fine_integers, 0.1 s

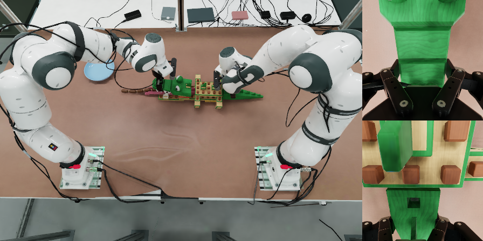R 396 -317 42, -2 -27 -96, 100 -6 -1, 59. L 420 112 96, -1 0 -100, -100 5 1, 75. Camera -268 -27 1087, 42 2 -91, 0 -100 -2
39623,-31741,4166,21453,20197,-2958,5940,41996,11173,9614,21566,-22717,-161,7531

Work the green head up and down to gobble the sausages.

39637,-35273,3854,21386,20283,-2867,1886,41916,10775,10711,21582,-22726,84,3535
